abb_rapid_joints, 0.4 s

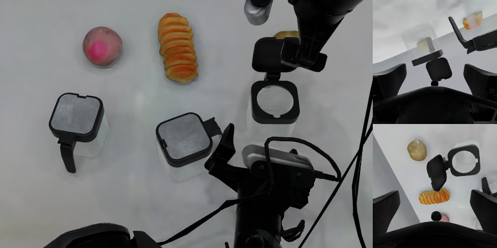R joints 17 114 -99 0 59 -56, 452 -145 245, 39 10 -92, -89 28 -35, 98. L joints -72 145 -82 -73 -65 54, 345 -103 99, 96 -14 -25, 22 91 35, 99. Camera 3 6 749, 51 0 -86, 0 -100 0
T_ROB_R: MoveAbsJ [16.5,113.8,-99.0,-0.5,59.1,-55.5], vmax, fine, tool0;
T_ROB_R: g_MoveTo 98.1;
T_ROB_L: MoveAbsJ [-71.5,144.7,-82.1,-73.2,-64.6,54.4], vmax, fine, tool0;
T_ROB_L: g_MoveTo 98.7;

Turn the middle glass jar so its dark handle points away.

T_ROB_R: MoveAbsJ [19.1,98.8,-73.2,8.0,40.8,-43.6], vmax, fine, tool0;
T_ROB_R: g_MoveTo 98.8;
T_ROB_L: MoveAbsJ [-57.8,130.2,-63.9,-49.4,-49.9,23.1], vmax, fine, tool0;
T_ROB_L: g_MoveTo 99.2;
